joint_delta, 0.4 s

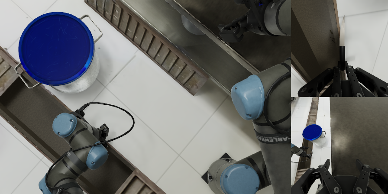R joints -109 -74 -78 -92 98 -18, 377 -433 568, 48 -2 -88, -1 -100 2, 87. L joints -89 -106 -116 -65 85 4, 431 53 35, -26 -11 -96, -1 -99 11, 18. Camera 282 -38 1436, 11 -11 -99, -69 -73 0

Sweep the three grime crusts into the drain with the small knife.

L400492501566531334482
